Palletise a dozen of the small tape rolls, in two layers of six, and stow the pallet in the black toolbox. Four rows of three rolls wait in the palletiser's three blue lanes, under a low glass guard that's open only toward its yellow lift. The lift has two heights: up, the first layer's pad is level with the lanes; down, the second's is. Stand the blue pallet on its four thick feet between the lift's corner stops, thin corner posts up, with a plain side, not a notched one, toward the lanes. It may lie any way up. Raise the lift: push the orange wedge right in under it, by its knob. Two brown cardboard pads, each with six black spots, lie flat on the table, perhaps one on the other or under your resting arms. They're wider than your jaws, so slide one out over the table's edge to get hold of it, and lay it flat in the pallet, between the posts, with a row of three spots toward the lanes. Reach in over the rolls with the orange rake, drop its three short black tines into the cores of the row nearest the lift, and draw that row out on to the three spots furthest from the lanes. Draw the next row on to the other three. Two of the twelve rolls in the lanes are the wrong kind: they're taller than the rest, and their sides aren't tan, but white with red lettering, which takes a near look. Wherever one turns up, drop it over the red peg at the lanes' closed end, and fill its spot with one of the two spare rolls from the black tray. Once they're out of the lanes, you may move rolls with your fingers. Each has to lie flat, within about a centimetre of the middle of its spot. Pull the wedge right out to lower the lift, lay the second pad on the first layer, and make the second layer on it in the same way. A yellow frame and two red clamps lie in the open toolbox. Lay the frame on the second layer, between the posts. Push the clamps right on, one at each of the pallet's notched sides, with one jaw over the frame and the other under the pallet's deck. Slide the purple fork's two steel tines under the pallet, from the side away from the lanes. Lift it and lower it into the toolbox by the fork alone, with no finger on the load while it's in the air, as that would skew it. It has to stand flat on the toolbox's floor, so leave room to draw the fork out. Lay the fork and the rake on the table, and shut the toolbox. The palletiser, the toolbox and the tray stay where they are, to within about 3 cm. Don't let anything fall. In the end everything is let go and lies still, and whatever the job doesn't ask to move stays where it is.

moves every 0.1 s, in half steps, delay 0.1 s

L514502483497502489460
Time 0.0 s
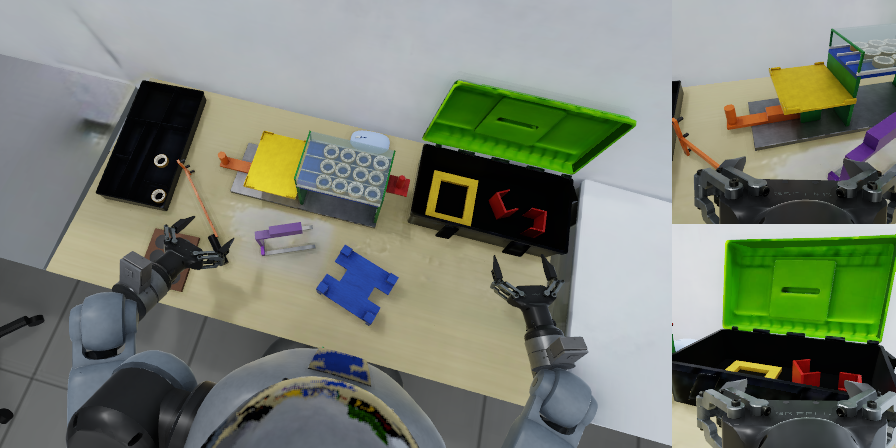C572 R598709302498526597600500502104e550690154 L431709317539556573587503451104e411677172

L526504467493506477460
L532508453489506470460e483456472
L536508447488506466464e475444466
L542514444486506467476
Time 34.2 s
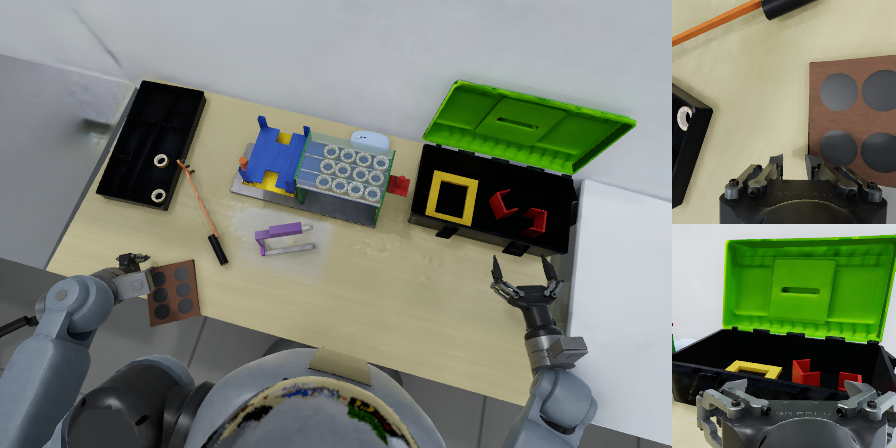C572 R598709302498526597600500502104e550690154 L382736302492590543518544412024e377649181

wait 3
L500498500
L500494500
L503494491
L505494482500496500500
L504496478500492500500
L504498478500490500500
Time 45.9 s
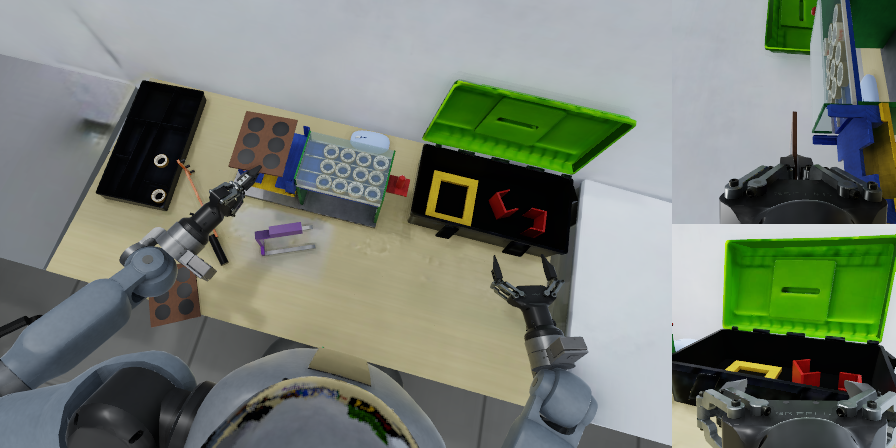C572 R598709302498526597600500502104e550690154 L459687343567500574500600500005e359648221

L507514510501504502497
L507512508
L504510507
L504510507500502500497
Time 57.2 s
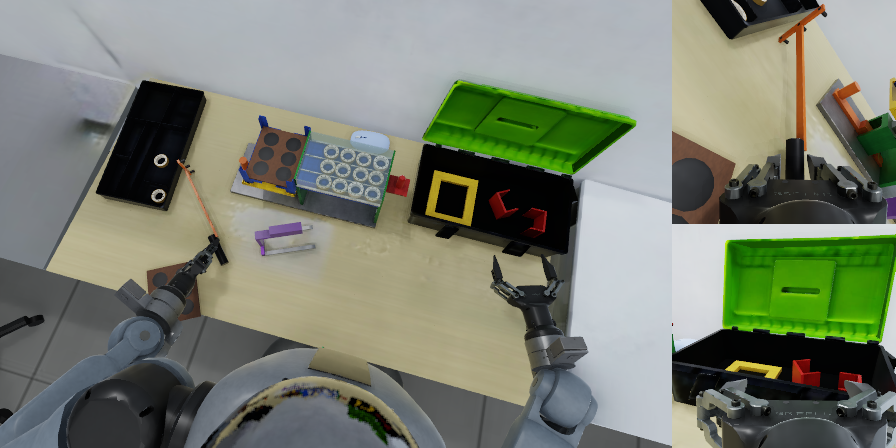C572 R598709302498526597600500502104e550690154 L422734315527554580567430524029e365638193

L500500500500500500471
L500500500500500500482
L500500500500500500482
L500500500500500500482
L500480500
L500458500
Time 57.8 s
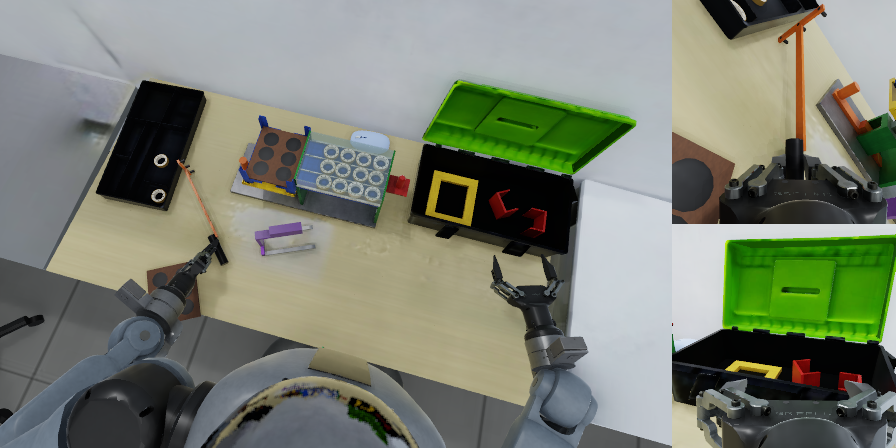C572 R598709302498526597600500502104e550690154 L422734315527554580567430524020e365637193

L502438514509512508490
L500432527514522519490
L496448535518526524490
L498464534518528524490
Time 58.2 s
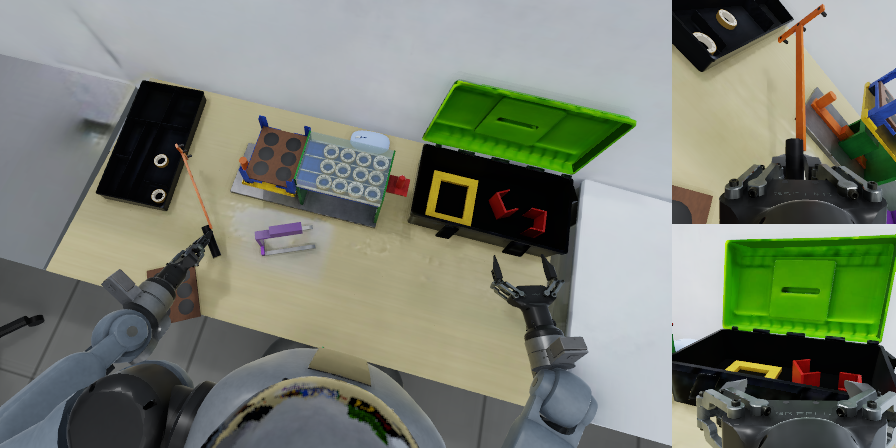C572 R598709302498526597600500502104e550690154 L421723319530551581575435513020e364631193

L493476531516526525490e491494519
L491476534518526524490e491496517
L492474536517526522490
L490474536518526524490
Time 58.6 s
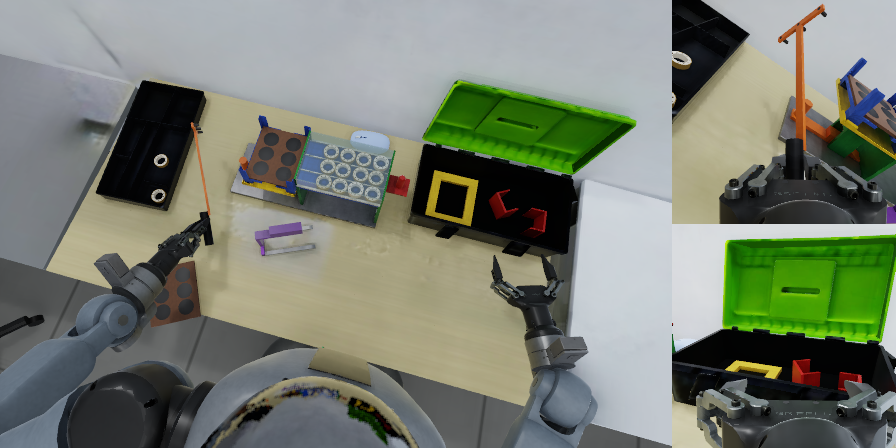C572 R598709302498526597600500502104e550690154 L421717325538547580586449489020e362629198

L489478534516526525490
L489478534516524525490
L489476534518524524490
L491476534518526524490
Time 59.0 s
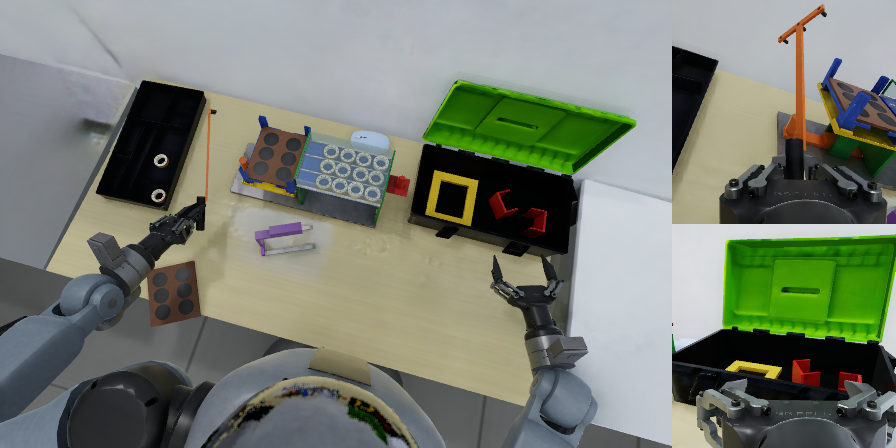C572 R598709302498526597600500502104e550690154 L419712333545545578589468467020e359627204

L489476534518526524490
L489476534516526525490
L489478534516526525490
L490476536518524524490
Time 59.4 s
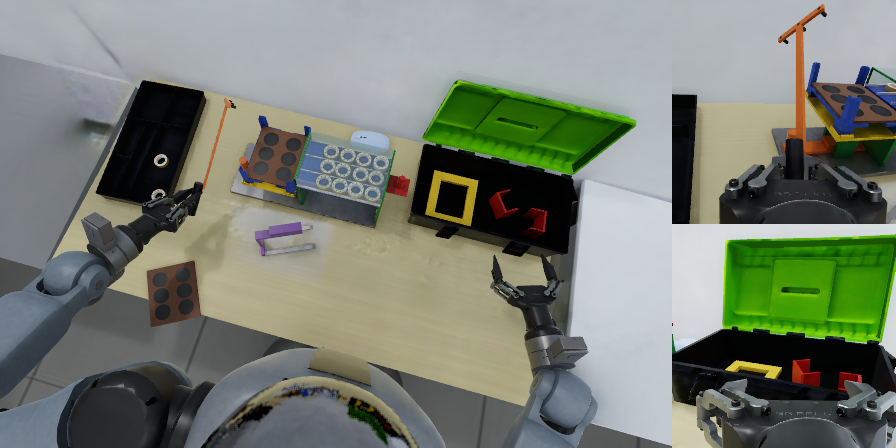C572 R598709302498526597600500502104e550690154 L418707340553544573583492445020e357626211

L489478534518524524490e495506525
L489476534518526524490
L489472539518524524490
L489472539518524524490
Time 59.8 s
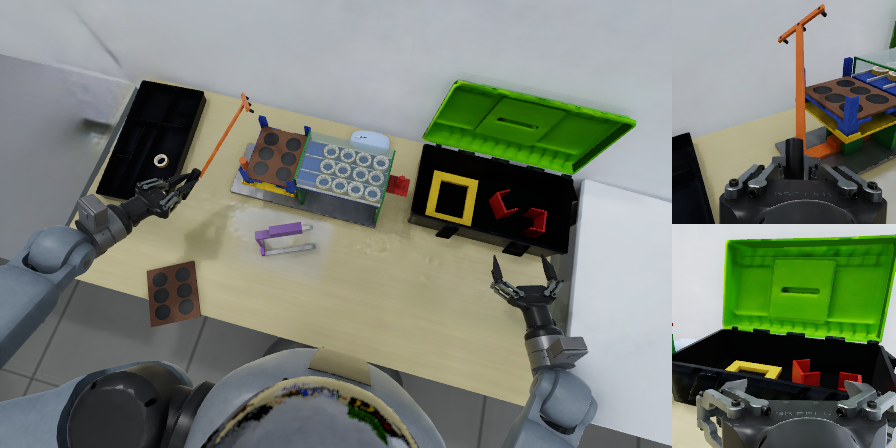C572 R598709302498526597600500502104e550690154 L416703346557545569573511432020e355626217

L490474536518526524490
L489474539518526524490
L489474539518524524490
L488474537518524524490
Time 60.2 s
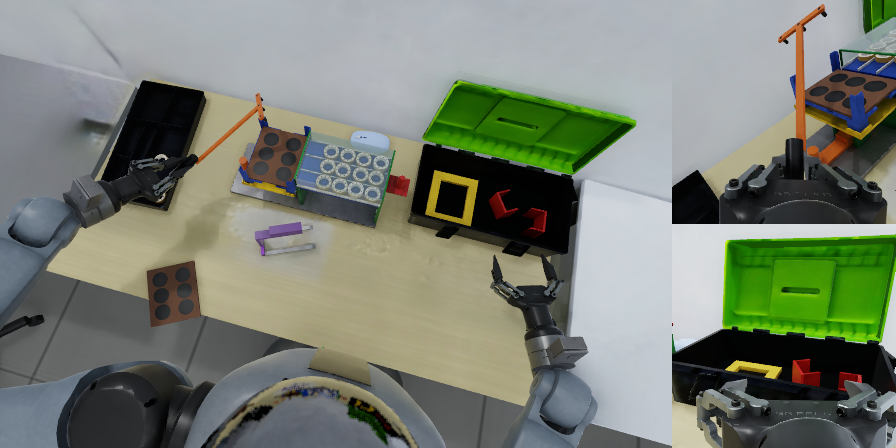C572 R598709302498526597600500502104e550690154 L415698353562547563555531422020e354626224

L490474536518526524490
L489472539518526524490
L489472539518524524490
L488474537518524524490
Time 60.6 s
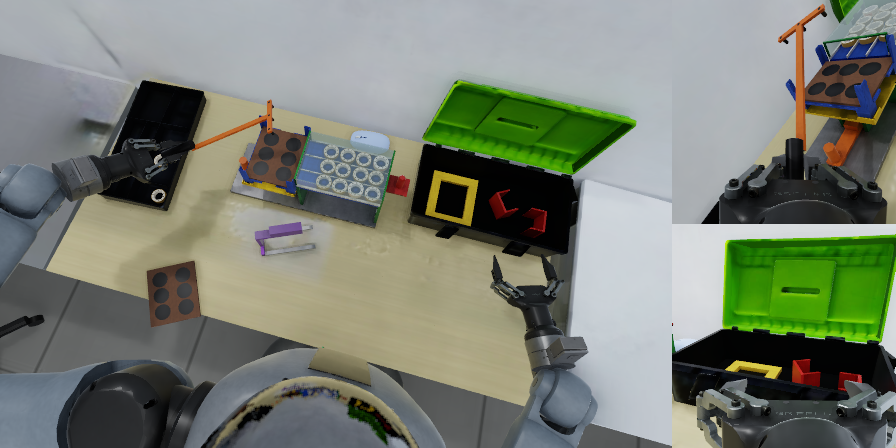C572 R598709302498526597600500502104e550690154 L414694360565551556531549419020e354625233

L490474536518524524490
L489472539518524524490
L489472539517526522490
L489472539518524524490
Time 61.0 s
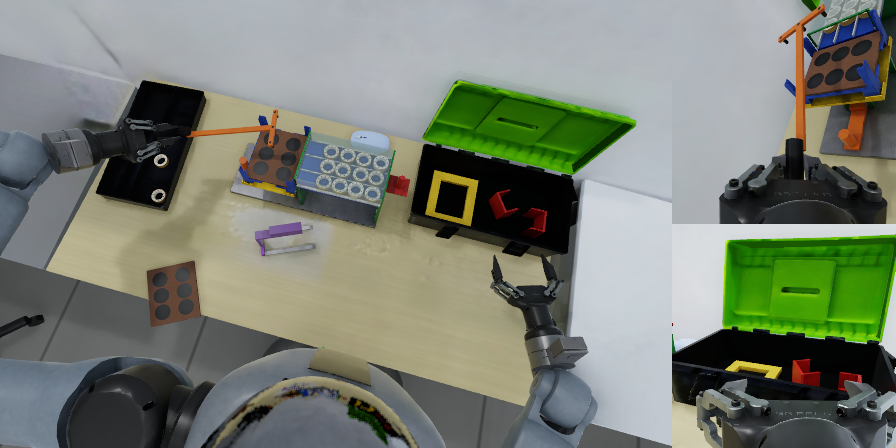C572 R598709302498526597600500502104e550690154 L412689367566556550506563422020e354624242

L496486535518522524490
L511496530517524522490
L521514515508514512490
L525520501
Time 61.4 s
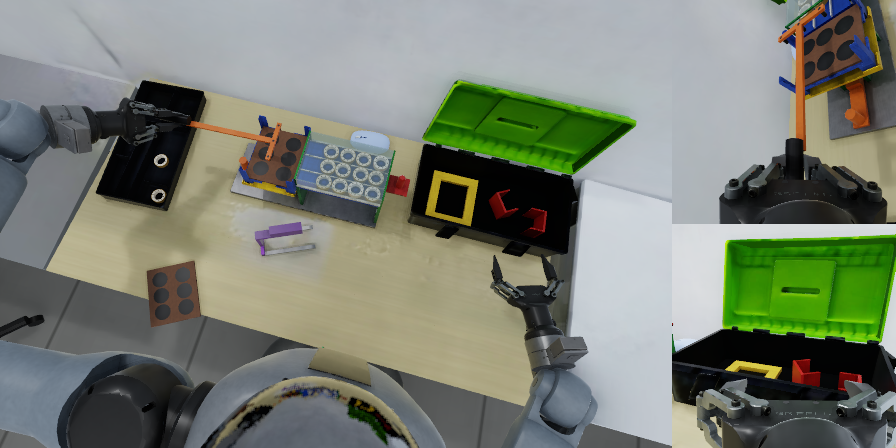C572 R598709302498526597600500502104e550690154 L413687373564561546483570431020e355623250

L522530491
L522524491
L517518493
L515516494
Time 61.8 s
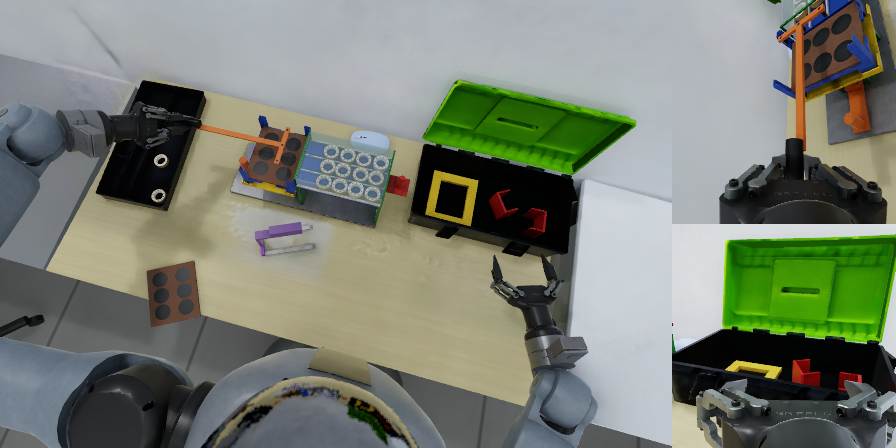C572 R598709302498526597600500502104e550690154 L417691373564561546482570431020e356623252

L511514497
L511512497
L509510495
L509510495
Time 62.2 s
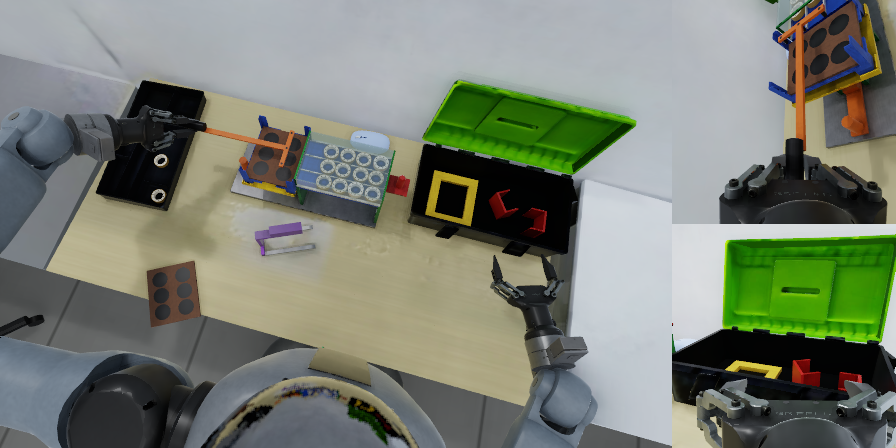C572 R598709302498526597600500502104e550690154 L420694372564561546482570431020e356623252

L509510495
L507508496
L503504497
hold
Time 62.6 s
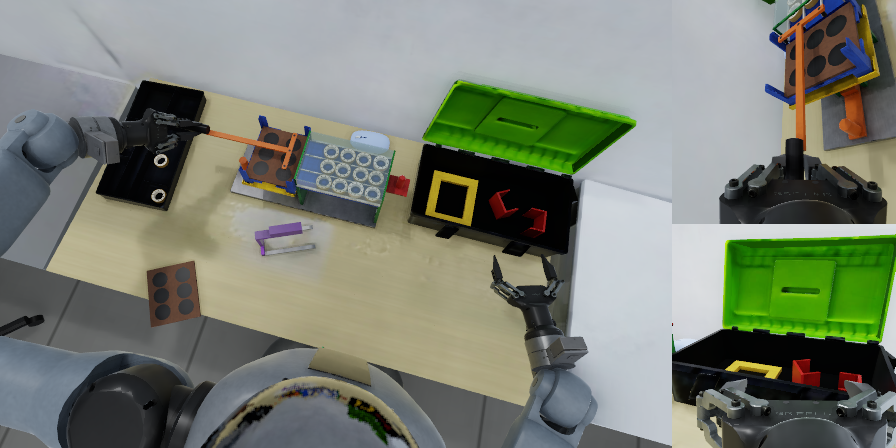C572 R598709302498526597600500502104e550690154 L421695372564561546482570431020e356623252

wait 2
L515504495501502502490
L529504491501502504490
L552502485
L565500481
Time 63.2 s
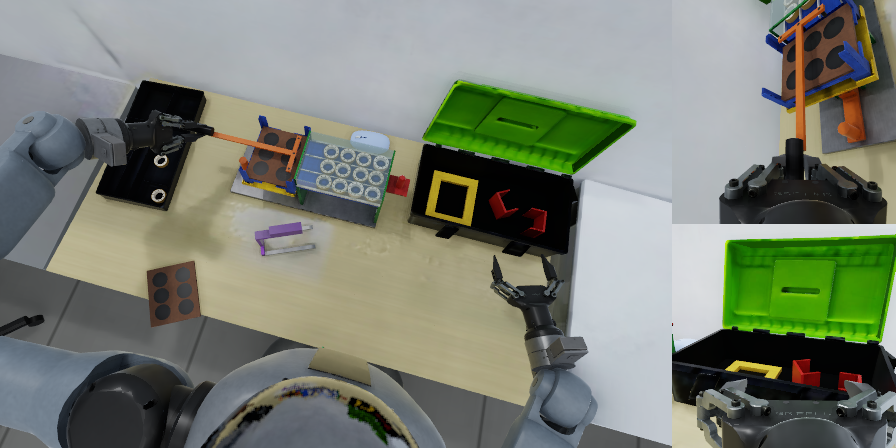C572 R598709302498526597600500502104e550690154 L424696371563562546481570431020e356623252

L573498478
L574498476499502496490
L565498479
L551500483
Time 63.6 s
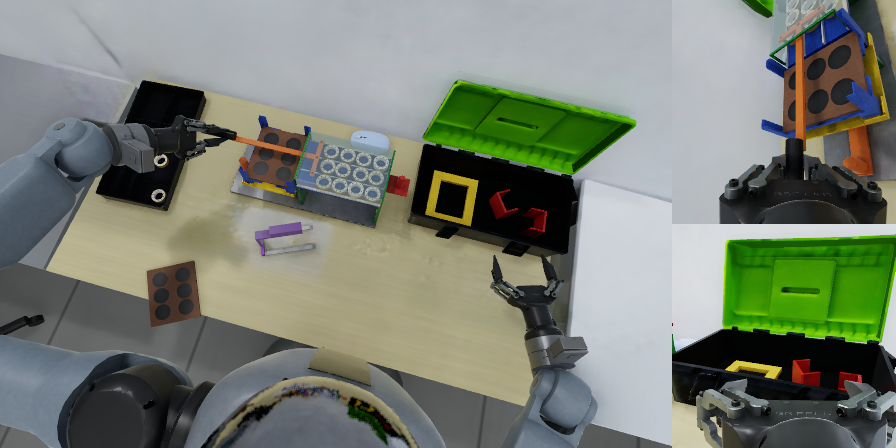C572 R598709302498526597600500502104e550690154 L438696367564562546481570432020e356622253

L528504490502502506490
L513508494503502511490
L498502499502500506490
L492496502
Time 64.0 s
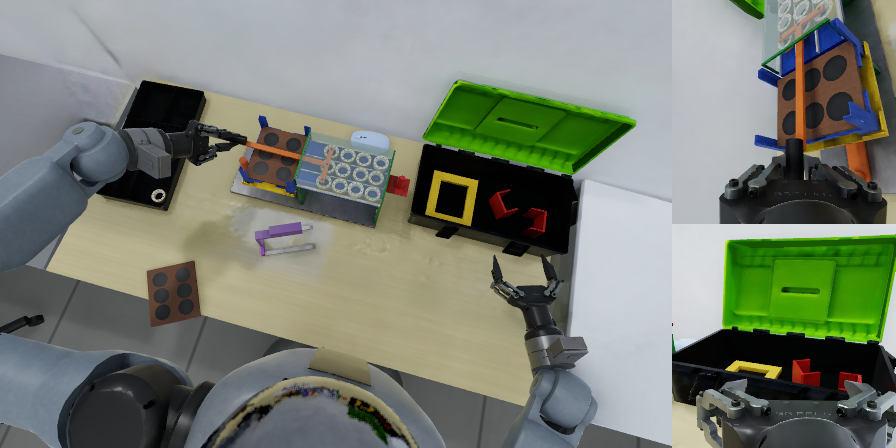C572 R598709302498526597600500502104e550690154 L442697366562564546478570432020e356622254

L466496512
L444496517
L428496524
L426496524
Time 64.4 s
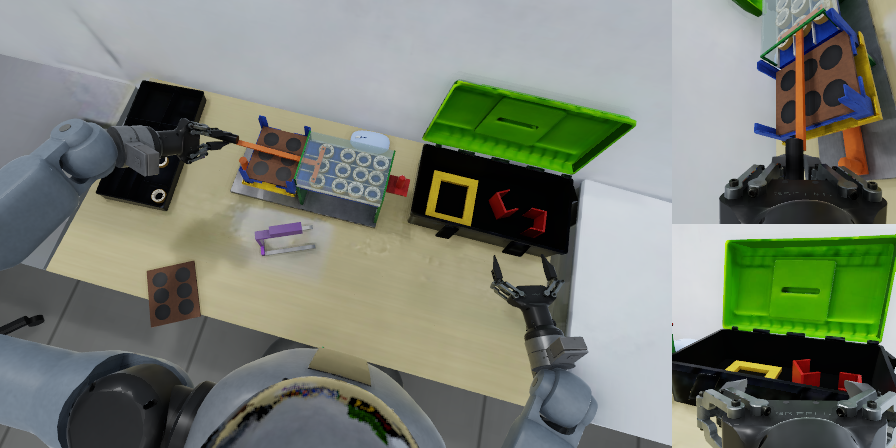C572 R598709302498526597600500502104e550690154 L436697367562564545477570432020e356622253

L422496525
L422496525
L422496525
L422496525
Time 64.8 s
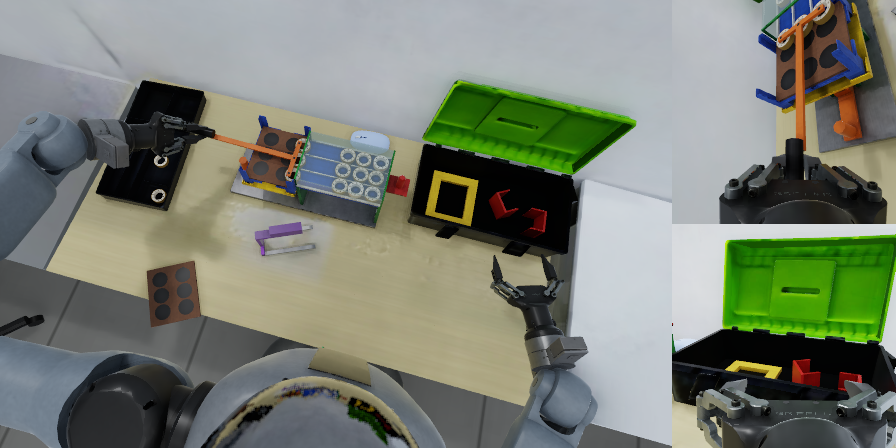C572 R598709302498526597600500502104e550690154 L421697371562564545477570432020e356623252

L428496524
L432496523
L447498518
L458500513
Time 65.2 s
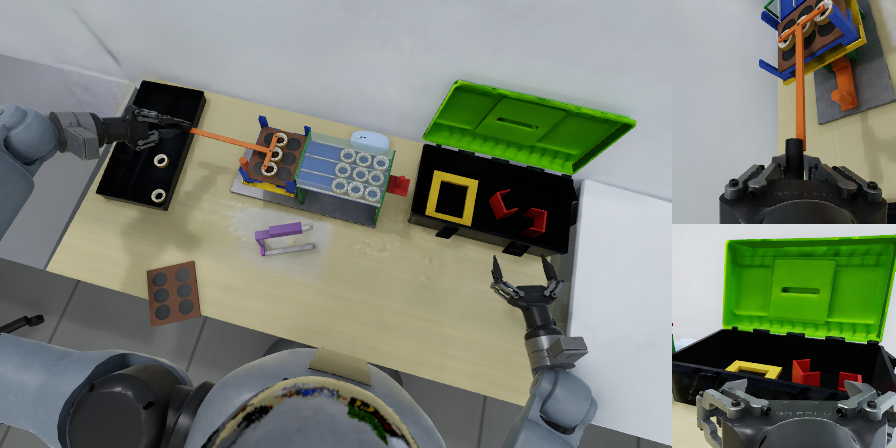C572 R598709302498526597600500502104e550690154 L408696375562563546478570433020e356622254

L483500505
L500500500
L533494490498500494490
L550490485497500490490
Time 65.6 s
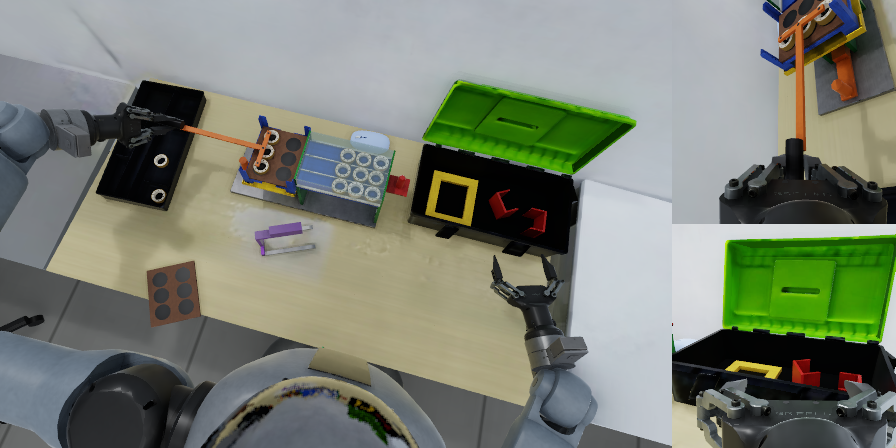C572 R598709302498526597600500502104e550690154 L407696376563563546479570432020e356622254

L538492489498500494490
L531498491
L531498491
L531498491
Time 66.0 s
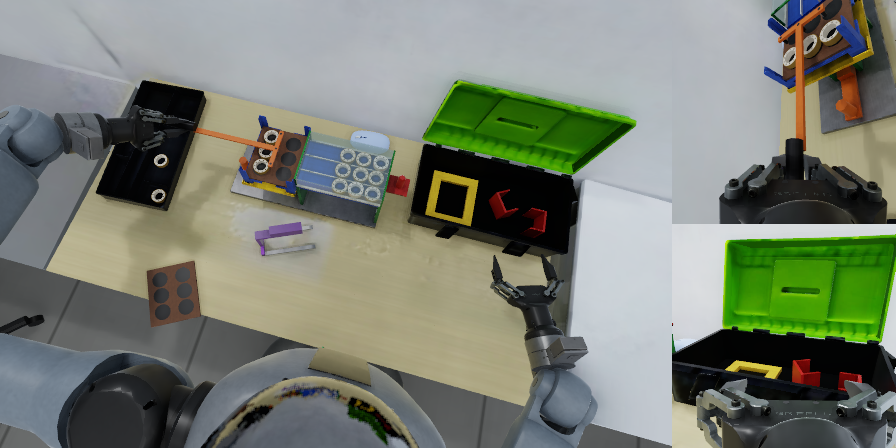C572 R598709302498526597600500502104e550690154 L414696374564562546481570431020e356622253

L523496493
L517496495
L513496496
L512496498
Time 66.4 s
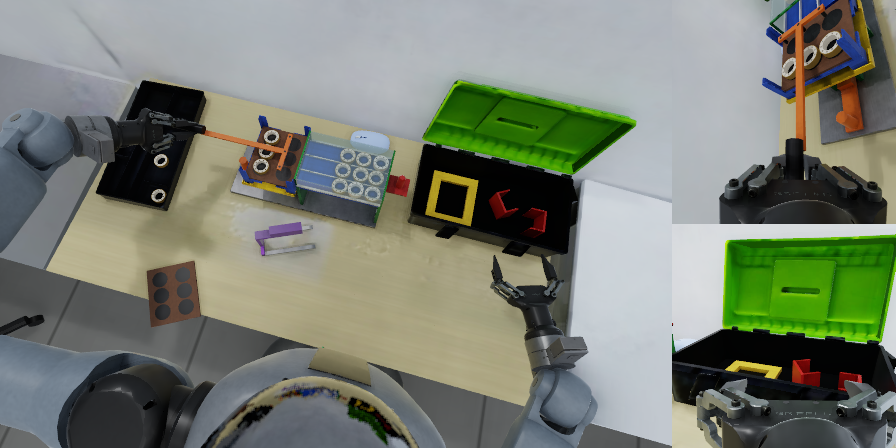C572 R598709302498526597600500502104e550690154 L418696372564562545481570431020e356622253

L512498498
L511498497
L511498497
L506498498
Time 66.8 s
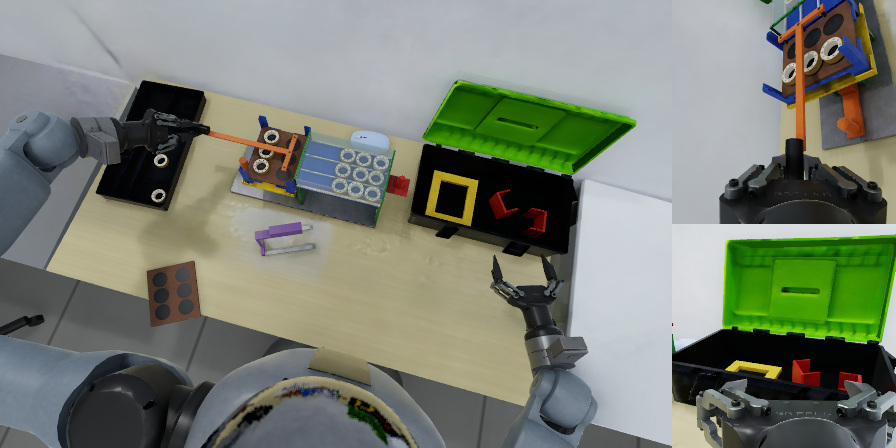C572 R598709302498526597600500502104e550690154 L421696372564562545481570431020e356623252

hold
hold
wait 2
L513500496
L527500494501500502490
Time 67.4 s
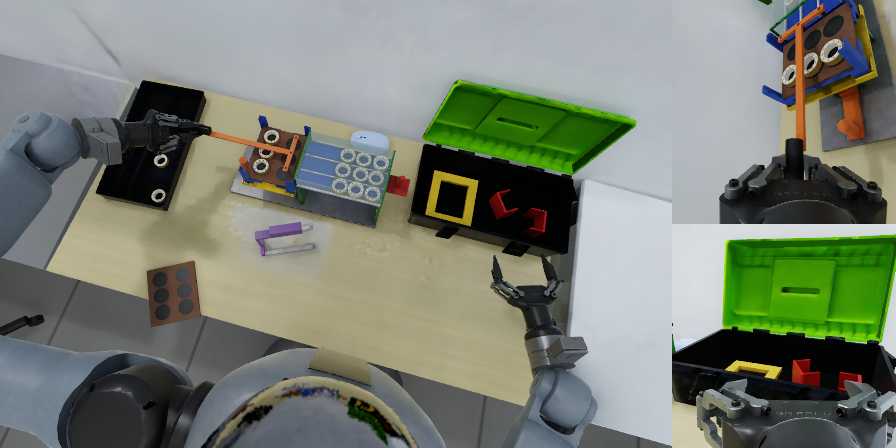C572 R598709302498526597600500502104e550690154 L422696371564562546481570431020e356623252

L552500485
L568498482
L577496477499504498490
L577498477499504496490
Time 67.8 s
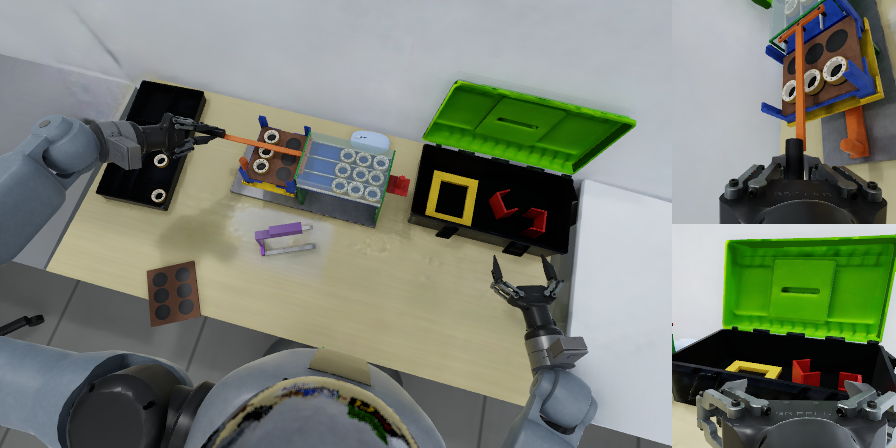C572 R598709302498526597600500502104e550690154 L433696369563562546481570431020e356623252

L550498485
L550500485
L561502486500502500490
L557502483
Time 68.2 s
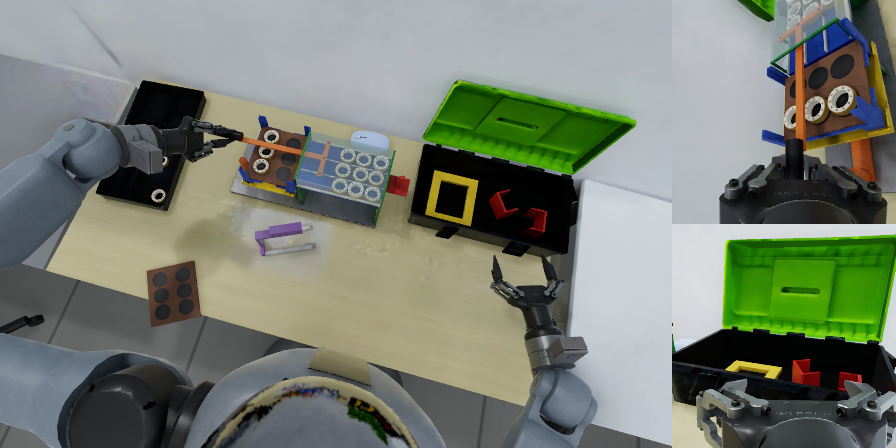C572 R598709302498526597600500502104e550690154 L443695367564561546481571432020e356622254

L542504487
L541504490498502501490
L533506490500504506490
L515508494503502510490
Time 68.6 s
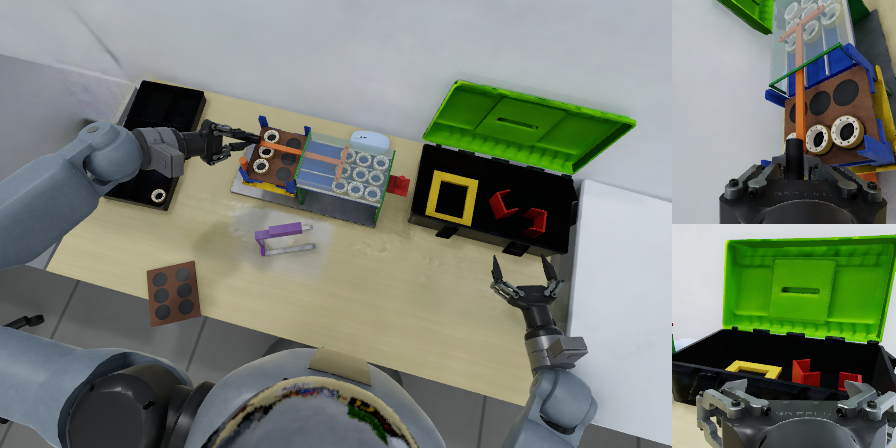C572 R598709302498526597600500502104e550690154 L451696365565562545480570432020e357622257

L489504499502500506490
L474498504
L445498512500498500490
L430498517501496502490
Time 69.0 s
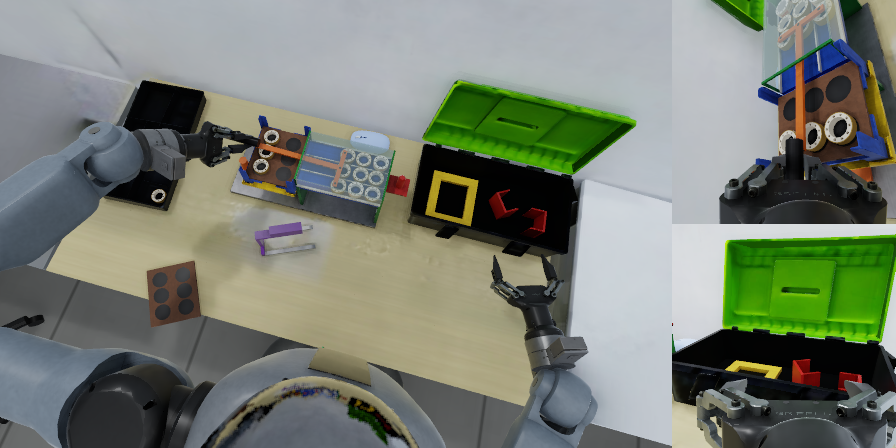C572 R598709302498526597600500502104e550690154 L447697364563564545477570433020e357622256

L423500521
L427498522
L424498525
L424498525
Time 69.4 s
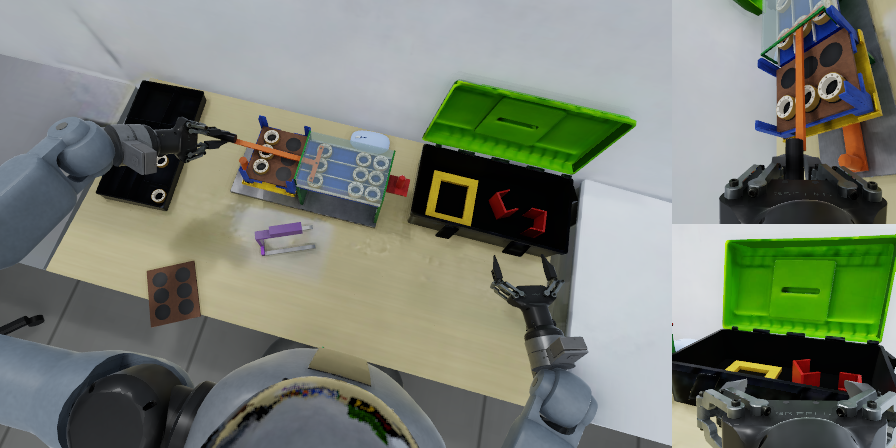C572 R598709302498526597600500502104e550690154 L435697367562564545477570432020e356623253

L428498524
L431498521
L445498519
L458498515
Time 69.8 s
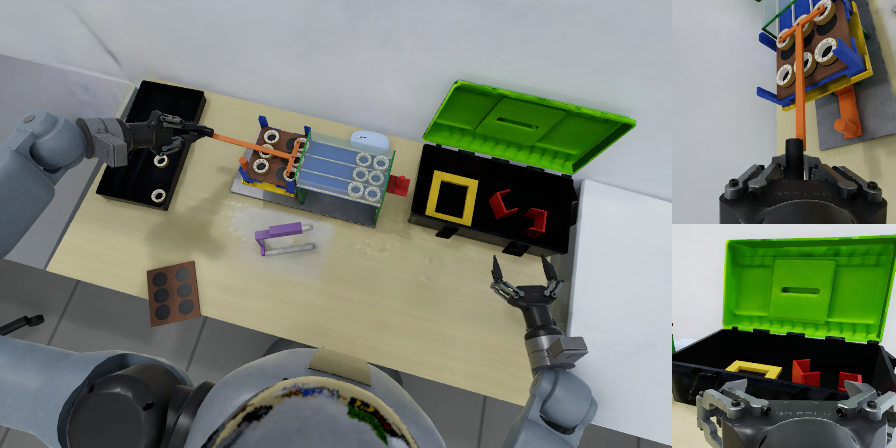C572 R598709302498526597600500502104e550690154 L421697371562564545477570432020e356623252

L489490505498498494490
L510480499497500489490
L494442500498500499490
L466406504498498509490
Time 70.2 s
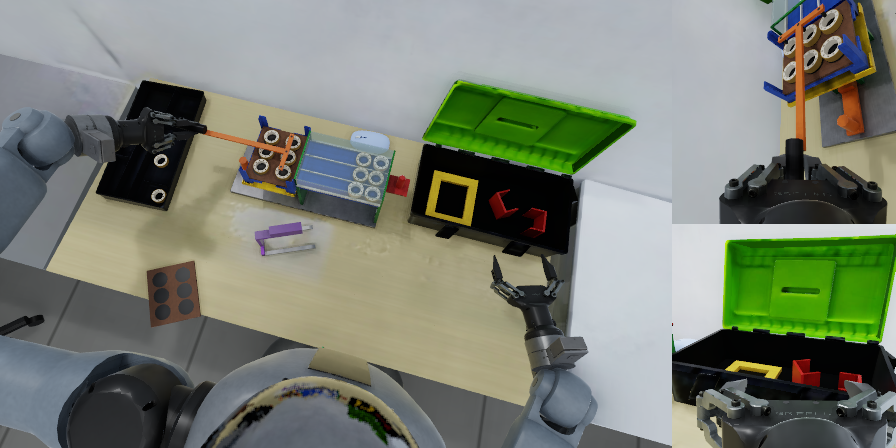C572 R598709302498526597600500502104e550690154 L418694371564563544480569431020e356623252

L438396510498496521490
L418418506493494533490
L409426508494492535490
L408432507494494535490
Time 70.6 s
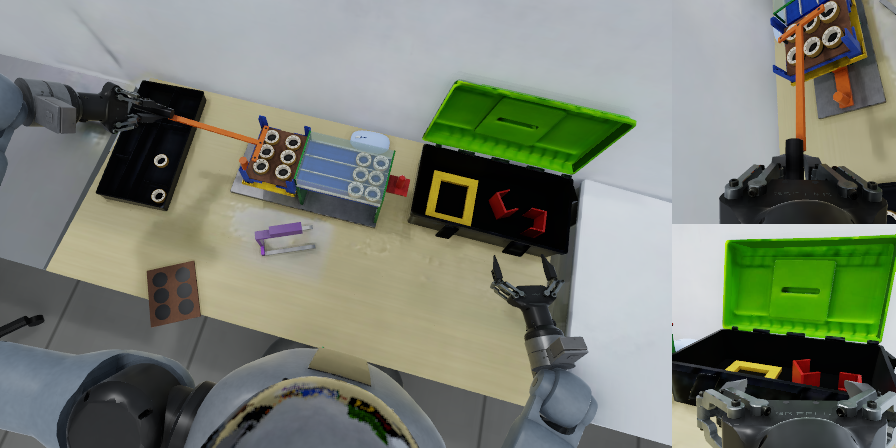C572 R598709302498526597600500502104e550690154 L404677372549576543470561427020e355624250

L445478506496496520490
L481516508
L490538501
L491532498
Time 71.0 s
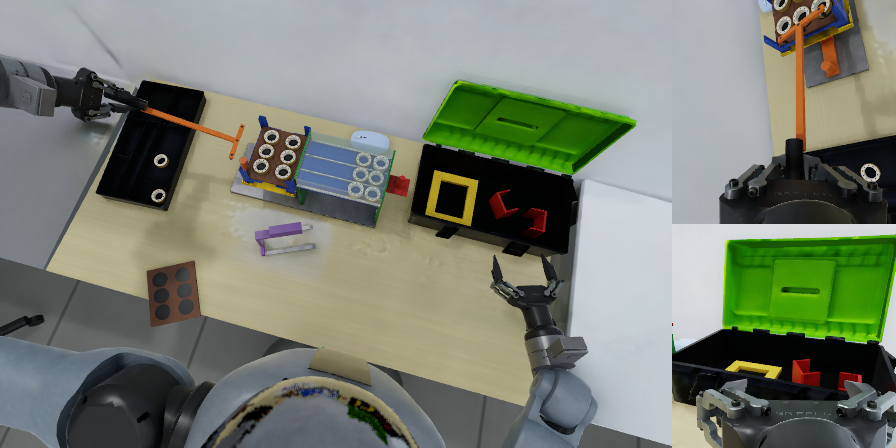C572 R598709302498526597600500502104e550690154 L394674373538582542465555425020e356623252

L491526498499500502490
L493522498
L496516499
L496514499
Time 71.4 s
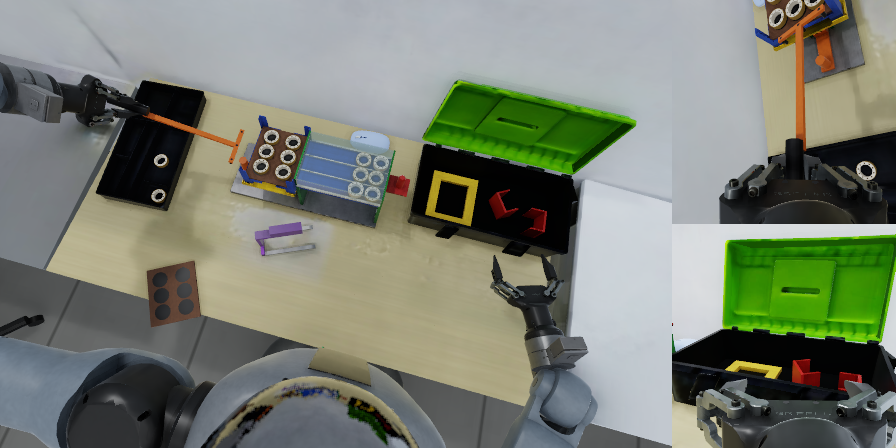C572 R598709302498526597600500502104e550690154 L393678373537583542464555424020e356623252

L496514499
L496514499
L496516499
L496512499
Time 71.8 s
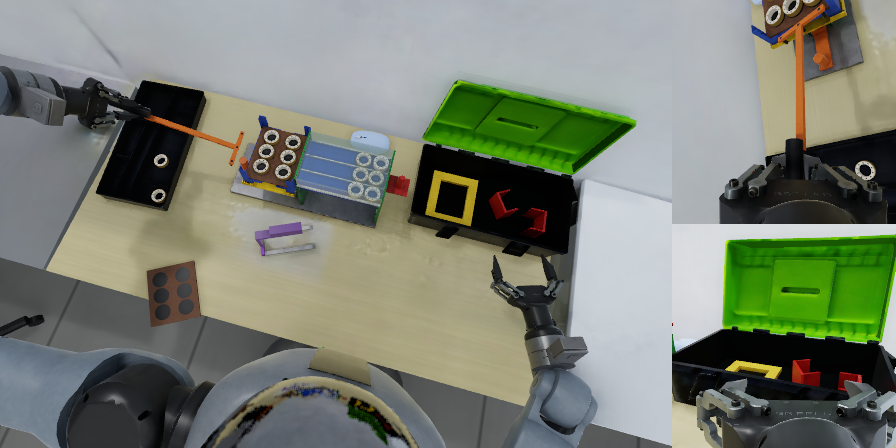C572 R598709302498526597600500502104e550690154 L393680373537583542464555424020e356623252

L498506499
hold
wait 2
L499526498
L501550498
